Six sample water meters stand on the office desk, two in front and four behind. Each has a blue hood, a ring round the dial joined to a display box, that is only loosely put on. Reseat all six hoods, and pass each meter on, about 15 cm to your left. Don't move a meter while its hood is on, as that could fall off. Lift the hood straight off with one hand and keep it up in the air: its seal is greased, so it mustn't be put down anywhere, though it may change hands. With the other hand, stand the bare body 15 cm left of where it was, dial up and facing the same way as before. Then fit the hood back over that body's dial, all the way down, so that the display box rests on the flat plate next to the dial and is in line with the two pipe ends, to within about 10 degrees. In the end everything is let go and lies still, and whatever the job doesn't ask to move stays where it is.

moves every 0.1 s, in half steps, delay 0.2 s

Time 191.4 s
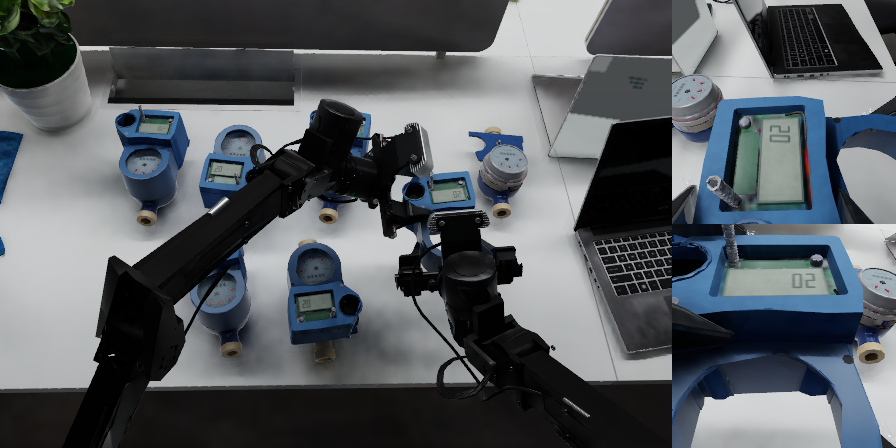C560 R548683346502550586599488504087 L543673361591540507507501400069

L500500500498500499480
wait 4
R500500500499500502514
hold
hold
R501504498
R502506497 L500492500
R502498485 L500492500
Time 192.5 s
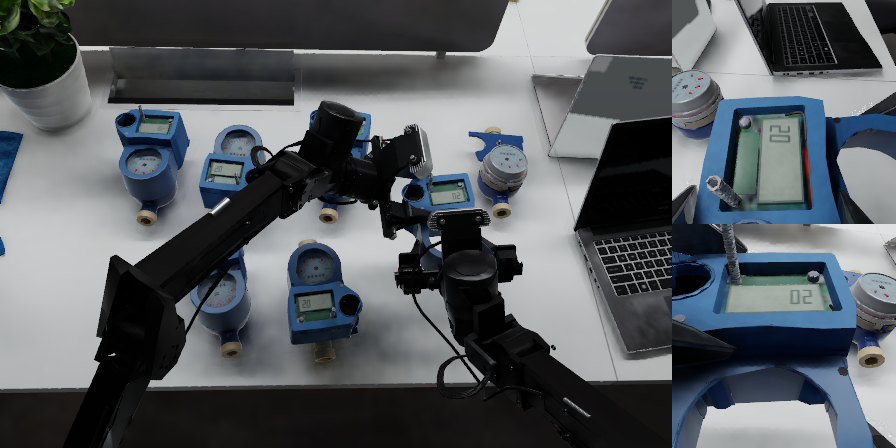C560 R548682346502549587599489504087 L543674361591541506507500400069

R500488474 L500494500
R501480465 L500494500
R501480461 L501494498
R501470461 L500494500
R500462462 L500494500
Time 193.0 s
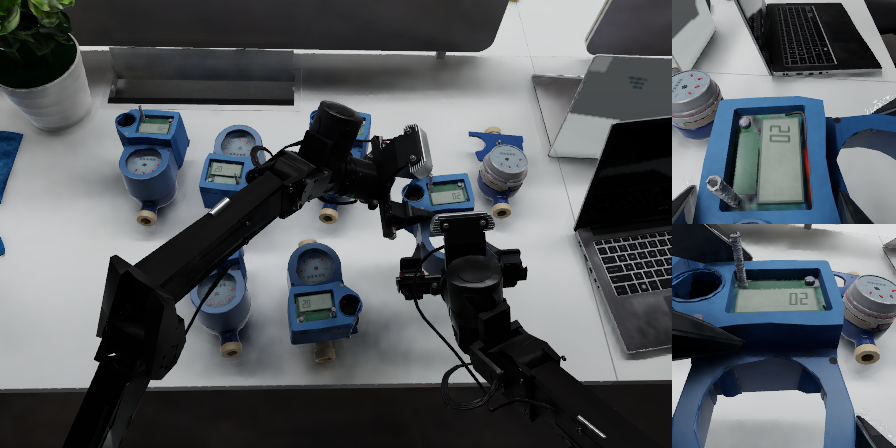C560 R548677341501549587599490505087 L543674360591541506507499400069

R500450469 L500496500
R502448475 L500496500
R503464481 L500496500
R502478485496502495500
R504496490 L481494507
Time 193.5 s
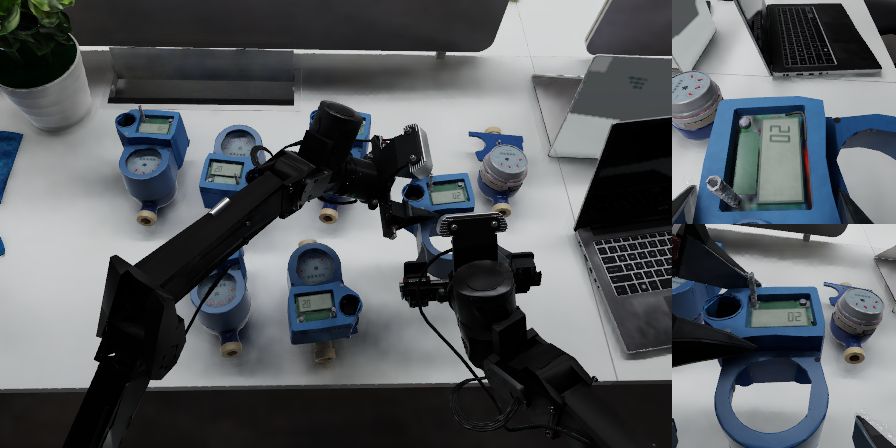C560 R547665335500549587599490505087 L543674361591540506507500400069

R503502495 L463494517
R504504498 L443492523500498500490
R504504498 L430494529
R504504498 L433494524
R503502499 L433492512497500501490
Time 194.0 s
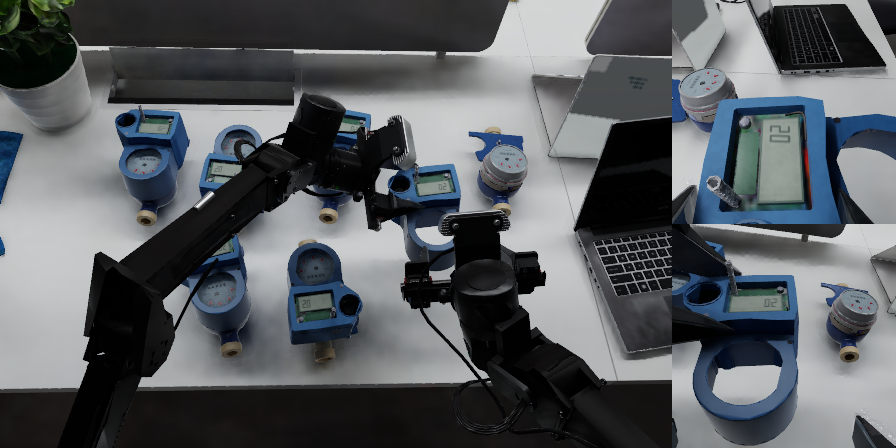C560 R547664334501550587599489505087 L534672365591540509509501400069

L431490497496500500490
L428486494496498500490
L450488497
L453490489
L446490477496500500490
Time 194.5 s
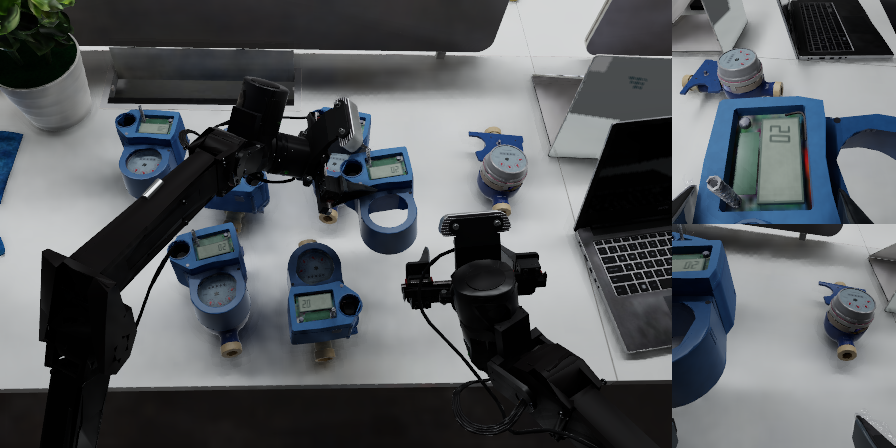C560 R547664334502550586599488505087 L517668369591540513513502401069

L432484473494498498490
L450484485
R510508514497502501500 L470486465496498500490
R518514528496502502500 L480490438493498500490
R516512527496500502500 L486488439
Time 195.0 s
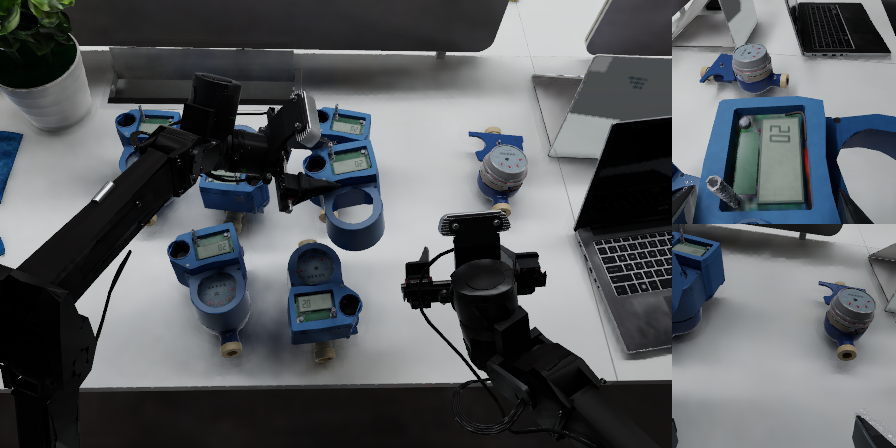C560 R548664334503551586599488504087 L505664364591540515516501401069

R519512538495498504500 L498488458
R528518553492500505500 L507500467
R532524558490502505500 L511506467496496502490
R530522557490500505500 L507504481
R531522560490500505500 L503504495
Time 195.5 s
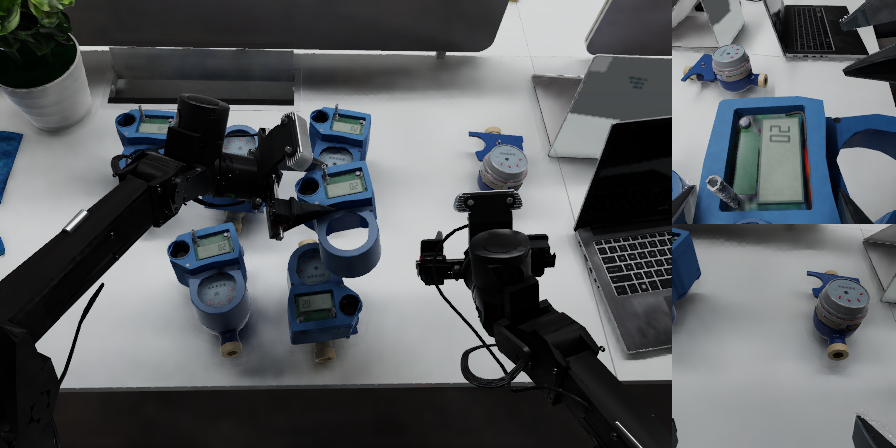C560 R555670344505557582600491500087 L505661352591539515516500401069

R533524561490500505500 L499510502
R521518542492498505500 L499512502
R521518542492498505500 L499510502
R527520550491498504500 L500508500
R536528559488500504500 L500508500
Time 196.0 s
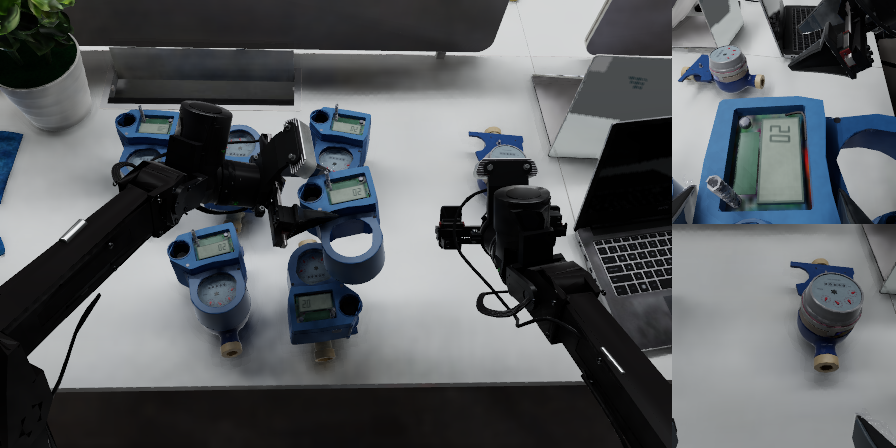C560 R562675357504563577600494499087 L505660351591539516517500401069

R523522538491500504500 L500506500
R523520538491500504500 L500506500
R527522548491500504500 L500504500
R537528557488500504500 L500504500
R526522538491498504500 L500504500
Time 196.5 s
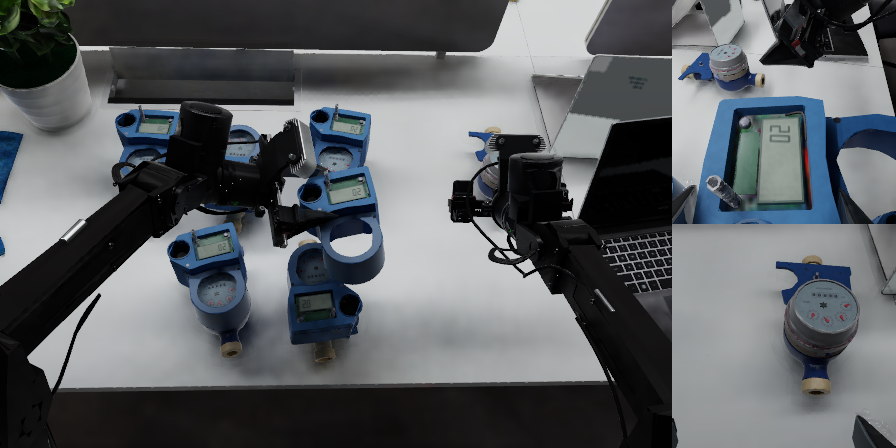C560 R570680369505569572600497496087 L505660351590540516518500402069

R521520534491498504500
R521518537492500505500
R520520536492500505500
R521518527492500502500
R513512520493498503500
